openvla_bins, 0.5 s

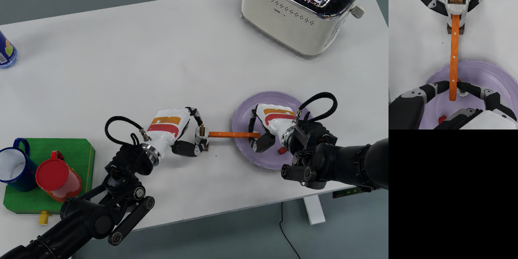R 125 14 947, -43 39 82, -2 -91 42, 9, tips -8 116 202, -9 149 204, -16 119 145, -37 124 145, -55 128 144. L 14 11 946, 70 26 67, 3 -94 33, 30, tips -16 119 185, -11 177 185, 1 134 131, 21 141 129, 39 150 128. Camera 948, 0 -37 -93

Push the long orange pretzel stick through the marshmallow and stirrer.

118 128 128 128 128 128 0 128 128 128 128 128 128 128 128 128 128 128 128 128 128 128 128 128 128 128 128 128 57 128 128 128 128 128 128 128 128 128 128 128 128 128 128 128
